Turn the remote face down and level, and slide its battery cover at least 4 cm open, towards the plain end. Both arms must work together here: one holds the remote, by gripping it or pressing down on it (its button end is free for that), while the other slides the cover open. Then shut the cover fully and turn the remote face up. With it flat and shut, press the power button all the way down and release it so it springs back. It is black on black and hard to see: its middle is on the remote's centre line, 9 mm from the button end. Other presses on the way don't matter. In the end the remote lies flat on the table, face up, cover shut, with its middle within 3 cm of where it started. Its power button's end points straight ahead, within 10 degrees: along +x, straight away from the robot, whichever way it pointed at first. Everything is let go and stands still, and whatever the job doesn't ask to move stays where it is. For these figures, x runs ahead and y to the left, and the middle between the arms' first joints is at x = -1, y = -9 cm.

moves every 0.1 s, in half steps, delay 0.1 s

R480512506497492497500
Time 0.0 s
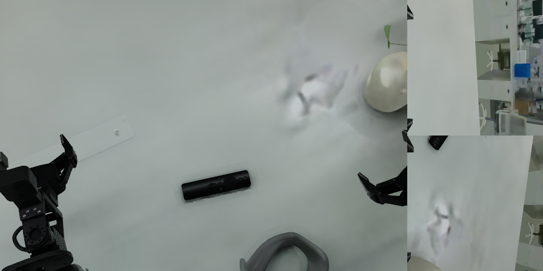C575 R576727303447558561575498566108e621666192 L419731312473530591596501528107e466692184

R461522513495484491500
R426534524493470486500e555524597
R402544528491460481500e555534630
R388546524490454474492
R385544521491452472492
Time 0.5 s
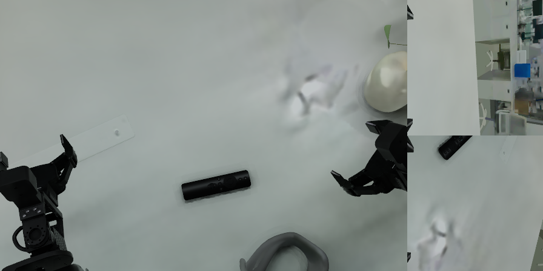C575 R559737308444572541555494583107e628671213 L419731312473530591596501528107e466692184

R388538511493450473485
R397538504493450473489
R407530491493450471483
R416522486494452469488
R419516475494454469486
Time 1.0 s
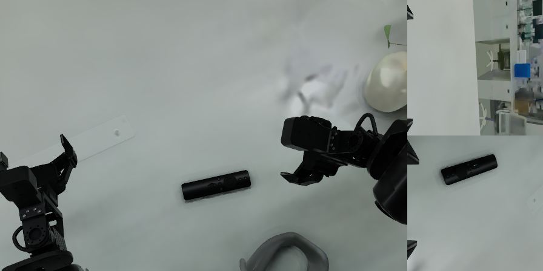C575 R536747306454588512513494599083e622677248 L419731312473530591596501528107e466692184

R419510470493456466492
R430504471495462467492
R437496478498468471495
R456496485499476478495
R467494490501482483500
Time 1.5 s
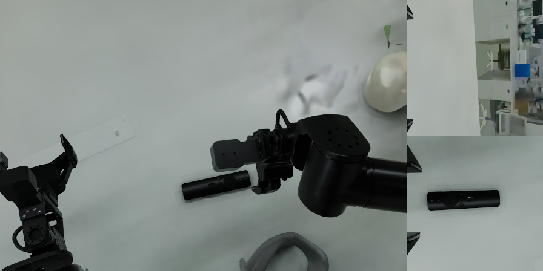C575 R522749298477597496484500599073e607677270 L419731312473530591596501528107e466692184

R485496495502492490500
R491498500
hold
hold
hold
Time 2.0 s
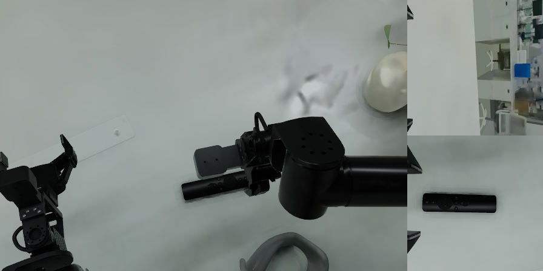C575 R520749298483598496479500598071e600677275 L419731312473530591596501528107e466692184

hold
R498520499
R501540498
R502566495498500499494
R501580494498502499494
R499576493498502499490
R499566493498502499493
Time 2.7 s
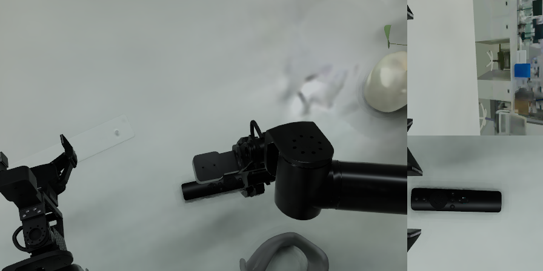C575 R519762298483598497478499598065e598680272 L419731312473530591596501528107e466692184

R498546495498502499491
R500532496498502499494
R499520497497500501494
R499514497
R501506498500500500460
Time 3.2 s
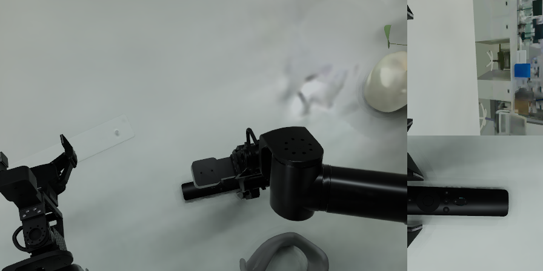C575 R518771297483598496479500598053e595682269 L419731312473530591596501528107e466692184

R499502497500500500460
R501502498500500500460
R502502496500500500464
R502502496500500500464
R502502496500500500464
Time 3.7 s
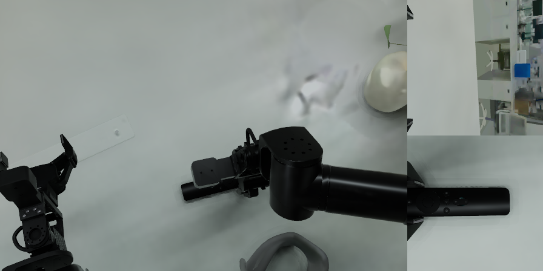C575 R518771297483598497479500598037e595682269 L419731312473530591596501528107e466692184

hold
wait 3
R502482496496500500490
R500462496495500502490
R496438494482500511490 Le471494491
R495422487469500521490 Le464492488
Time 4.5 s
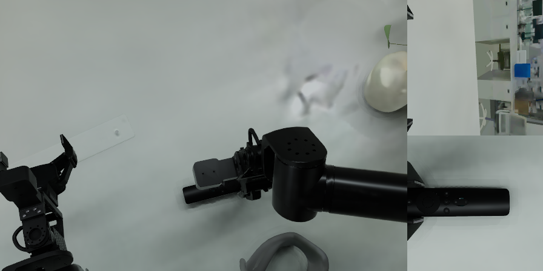C575 R519767294482598491478505597037e597681269 L419731312473530591596500529107e466692184

R498402486462502527490
R494392473455504528490
R491382472454504530490
R491378472456504530490 Le467492492
R492378470456504530490 L510484498503506508500e461488480
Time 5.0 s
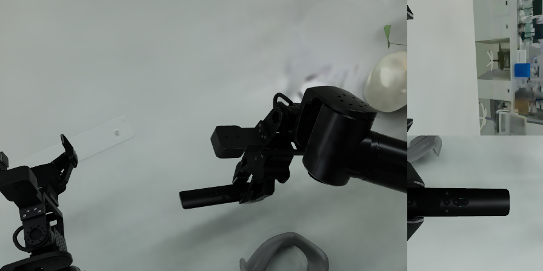C575 R517739284458577451474541587037e608677270 L419731312473530591596500529107e461691181

R492380470454506530490 L524470495506514516500
R490384474455506528490 L546448490513522524493
R490388474455506528490 L559436485517528532493
R489392475453508527490 L569426483518532534490
R490400478451508526490 L573422480519534535493
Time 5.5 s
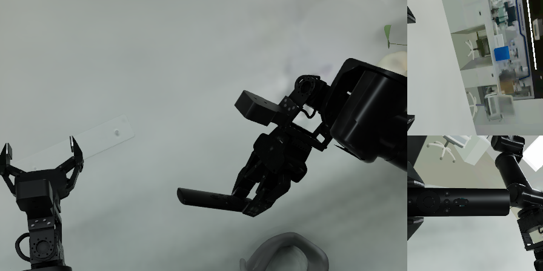C575 R515713276443541429465566567037e611678266 L428718311485516598597519512100e455689175

R489406482453506527490 L573418480521534536491
R490412484451506526490 L573420480521532536493
R492416490451506526490 L571418479523532537490
R493420492451506526490 L570420477523532537493
R494422493451504526490 L567420478523532537490
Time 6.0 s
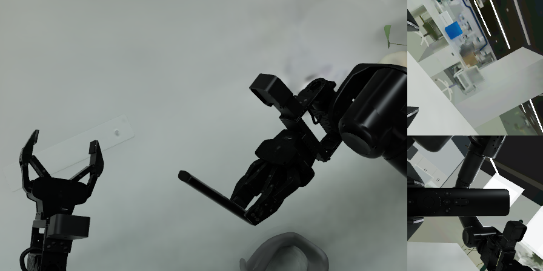C575 R513689270435493424450579535037e607683259 L446697306512496599585552492087e446684169

R495424496451504526490e483516475 L568418480524534535494
R496424498450502528490e484512477 L568418480526534536490
R499428502452500529490 L568418480526532536493
R498428504454500530490 L568418480524532535489
R501428507453498531490 L571416479526534534493
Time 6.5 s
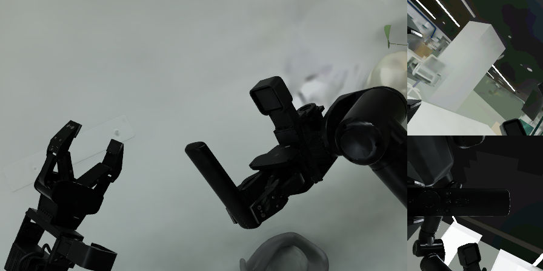C575 R512668268444442441429570498037e600688251 L465676301547486587554583484072e436678171

R506428511453498531490e474512475 L571416479526534534489
R508428512453496531490e479508478 L573416480526534534493
R507436514455494532490 L573412478526534534489
R507436514456494535490 L574412476526534534492
R509440519456494535490e466508474 L573412474529534533488
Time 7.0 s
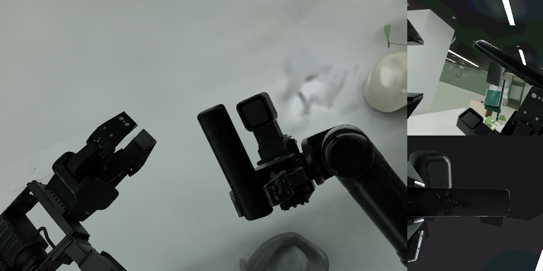C575 R514651271466412468414543473037e592691243 L482658297572488568523597492058e429674181

R513444524456492535490e476504480 L572414471529534533492
R506458516465490530490 L562426473526530529489
R505466513470492528490 L555436474523526526492
R504476511478496521490e493500497 L540454479519520517488
R502484505483496514490e508500510 L531464481513516510492
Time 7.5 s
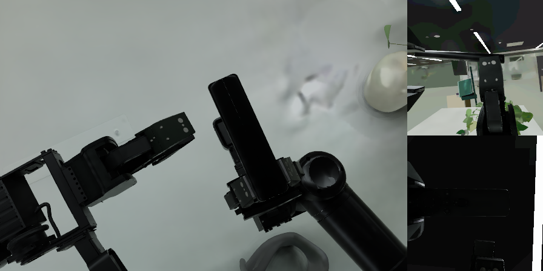C575 R517639277495400502409504459037e584692237 L498640291589499546493599514040e424668196

R500490500495496506490 L517482486505508504495
R499492497 L509490491
R500494500 L503496493
R500496500 L501498494
R500496500 L501498492
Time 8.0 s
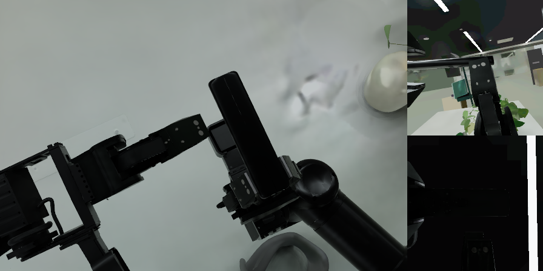C575 R517638277498400505410500457037e585692238 L500638291590501544491598517035e423666199

R500496500 L501498492
L502498495
L502500496
hold
hold
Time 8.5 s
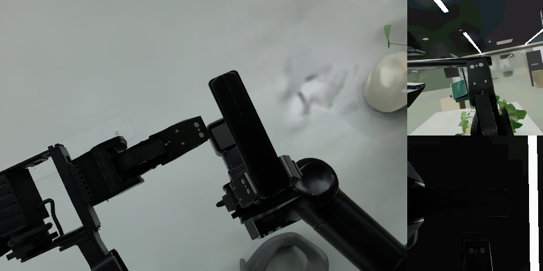C575 R517638277498400504410500457037e585692238 L500638290590500543492598516035e423666199

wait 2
L520498509
L538496517
L553496524
L557498525
L544502520
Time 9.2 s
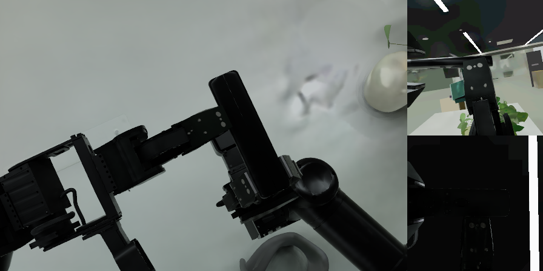C575 R517638277498400504410500457037e585692238 L507638294590500543492598516035e426668203

L528506510
L512510508
L505512504
L496508509
L493506515
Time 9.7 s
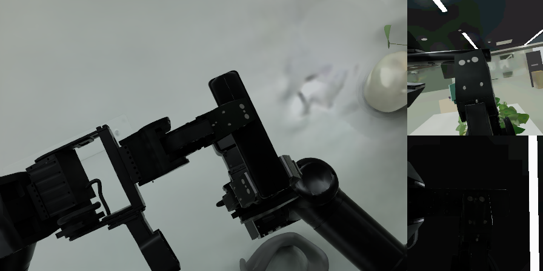C575 R517638277498400504410500457037e585692238 L512639295590500543493598517035e429669207

L488506527
L484506536
L481508542
L480510544
L479514546
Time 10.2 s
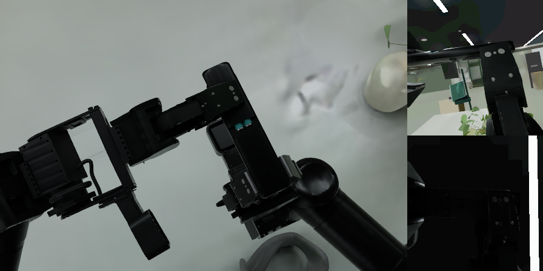C575 R517638277498400504410500457037e585692238 L509640303591499542493598517035e430667212

L479516546
L483514538
L485512533
L490510522
L493508515
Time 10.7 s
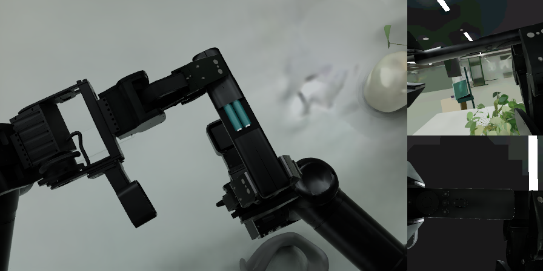C575 R517638277498400504410500457037e585692238 L505642311590500543493598517035e431665218

L499504508
L500502504
hold
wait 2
L498504505
L496506509
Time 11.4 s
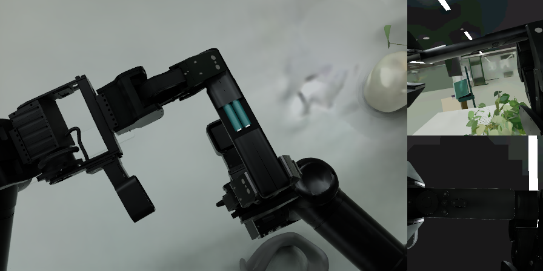C575 R517638277498400504410500457037e585692238 L505643312590500543492598517035e431664219

L494508513
L493508515
L494506513
L495504511
L498502505
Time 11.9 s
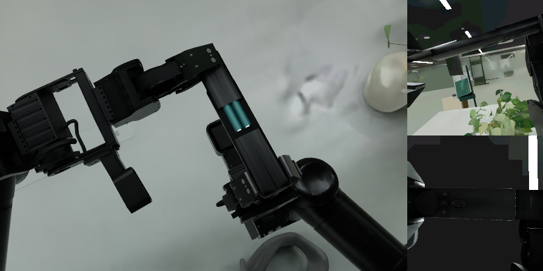C575 R517638277498400504410500457037e585692238 L503644315590500543492598516035e431663221

hold
hold
hold
R500500500502500501490 L502490495
R500500500505500502490 L504478491
R499500502507500503490e512496541 L512476473
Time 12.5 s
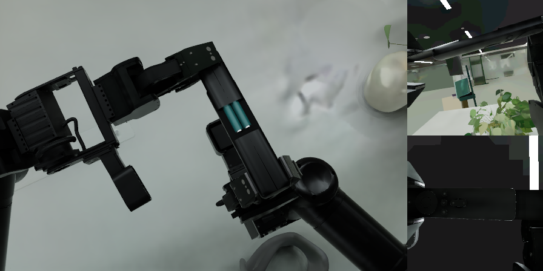C575 R517638276499400503410500457037e585692239 L504643315590500543492598516035e431663220

R499500502509500504490e516492551 L519478458
R497500497512498503490 L520486450
R496500498511498505490 L520490452
L512500468
Re518492528 L506506483
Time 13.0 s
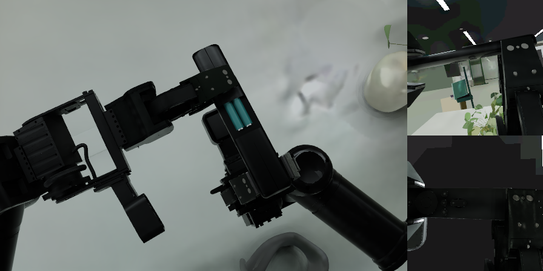C575 R518638277503400494410500457037e586691247 L509640304590500543492598517035e430666214

Re523492528 L500510496
R497500497 L498510499
L497508503
L495508506
Re518494519 L492508512
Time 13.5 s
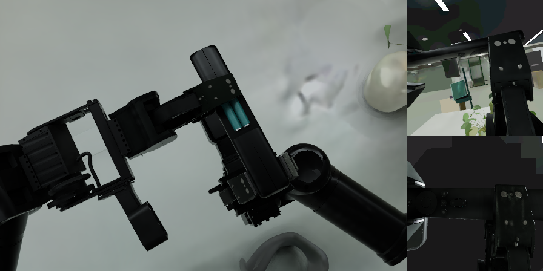C575 R517638276503400495410500456037e588690250 L509641304590500543493598517035e430667213

Re519492522 L491508516
L492506512
L495506511
L497504507
L498502504
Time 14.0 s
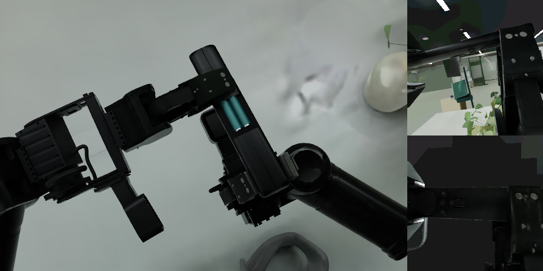C575 R517638276503400494410500456037e589689252 L507642306590500543492598517035e430667214

hold
hold
hold
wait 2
L502504495
L505504489
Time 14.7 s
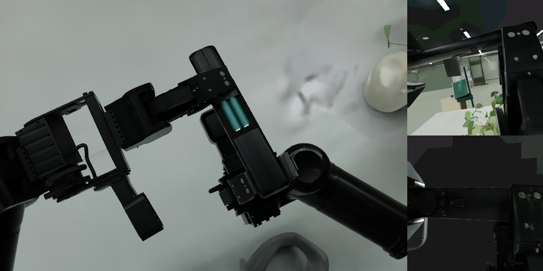C575 R517638277503400495410500457037e590689253 L507643306590500543492598516035e430667214

L510506478
L513504471
L516504465
L517504462
L517504462
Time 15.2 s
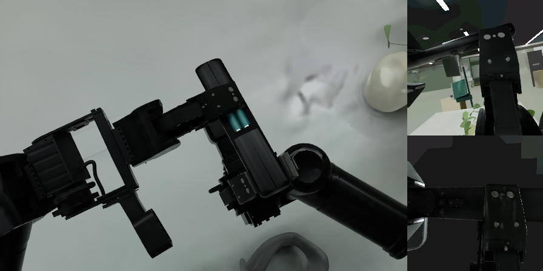C575 R517638277503400495410500456037e590689253 L510643300590500544492598517035e430669209

L515504461
L513502466
L512502473
L508504482
L507504485
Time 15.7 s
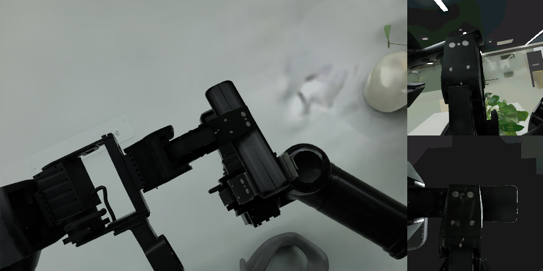C575 R517638276503400495410500456037e590689253 L513643294590499544493598517035e430671204

L504498491
L502494495
L480492487
L459490479
L438492472
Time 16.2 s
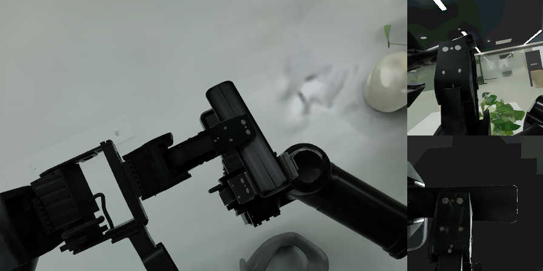C575 R517638277503400495410500456037e590689253 L512642291590500543492598516035e428671202

L430496466
L454498479
L485500495
L498498499
hold
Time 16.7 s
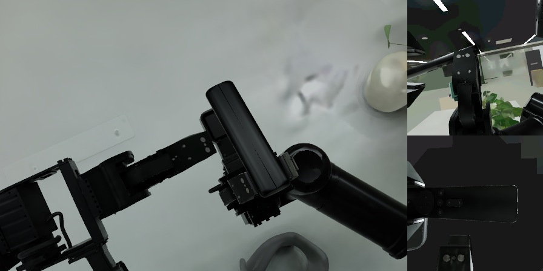C575 R517638277503400495410500457037e590689253 L501642287590500543492598516035e423667194

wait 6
R497502492507504494490 L477500488
R493502486515508491490 L453500477
R488504477527512488490 L424502468
R483506468538516484490 L410502462
R480514467545518483490 L421504471
R477522463549518483490 L441504480
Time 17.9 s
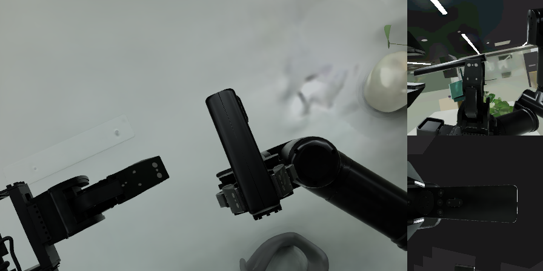C575 R513640270489406469407521470037e594688257 L485641278590500543492598517035e417661186

R474532464552518486490 L470502489
R474538466553516489490 L488502497
R474548471553514489490
R475556473554512492490
R479564478555510494490
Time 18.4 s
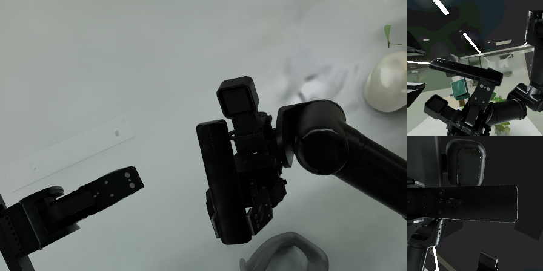C575 R506652261472433432408539500037e597684264 L481641277590500543492598516035e416659183

R482566481556508497490
R488570488556504497490
R491572491555502499490
R494576499556500501490
R497576503556498501490e507470543
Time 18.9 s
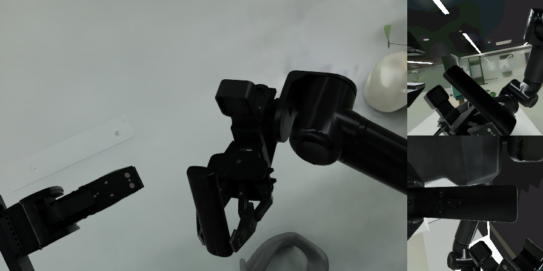C575 R503669259467470410409535522037e598680271 L481642277590500543492598516035e416659183

R499576508556496501490e507466547
R503578512556494501490
R506576516556492503490
R506574520556490503490
R506574525556488503490e500468535
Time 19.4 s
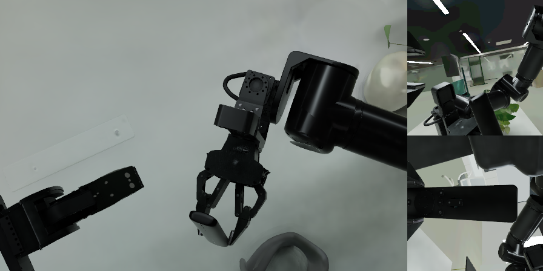C575 R504689262471518406407518532037e598674279 L481642277590500543492598516035e416659183

R507576527556488503490e501466538
R508580532556486503490
R505580533554484502490
R502582538553484504490
R500584539553482504490
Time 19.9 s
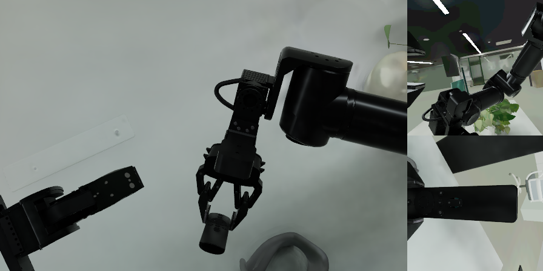C575 R505709270480562424403499525037e597669286 L481642277590500543492598516035e416659183

R501588542551482503490e483486519
R498590543551480503490e479488517
R499596550552478501490
R497598551550476501490
R496600553550474501490
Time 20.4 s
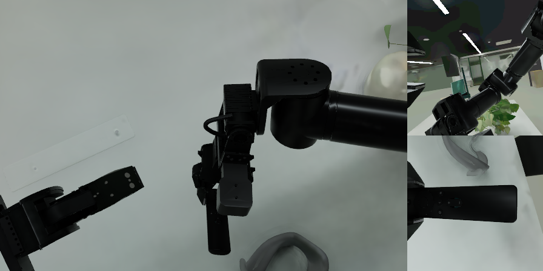C575 R504735284488592463401487501037e592667288 L481642277590500543492598516035e416659183

R495598555550474501490
R495594555548472500490
R495592555547470499490
R494580552543470497490
R495570546538472498490
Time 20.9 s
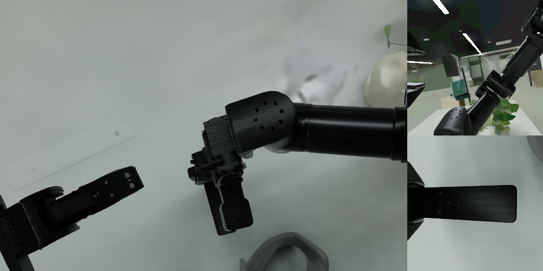C575 R502757298491600500404491474037e584668288 L481642277590500543492598516035e416659183

R492554538529476498490
R494544532526480496490
R496536523516488498490
R501534507505496498490
R503524503
